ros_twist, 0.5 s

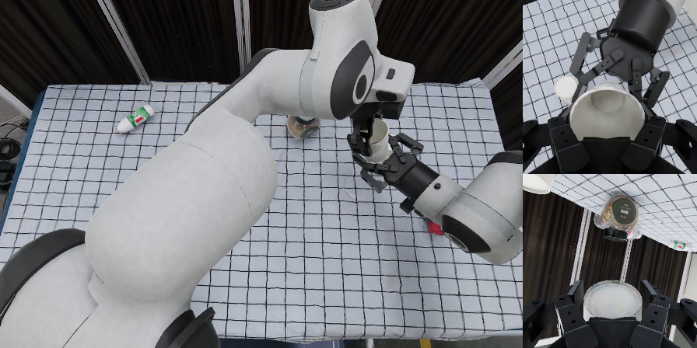R 589 -259 183, 72 66 -21, -69 70 -19, 65. L 584 -251 235, -17 -41 -90, -92 39 0, 65. Camera 261 -35 858, 35 2 -94, 3 -100 -1

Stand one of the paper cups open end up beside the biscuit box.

right_twist: {linear: {x: 0.000, y: -0.001, z: 0.000}, angular: {x: 0.00, y: 0.00, z: 0.00}}
right_gripper: {position: 0.085}
left_twist: {linear: {x: 0.011, y: 0.028, z: 0.064}, angular: {x: 0.00, y: 0.00, z: 0.00}}
left_gripper: {position: 0.065}
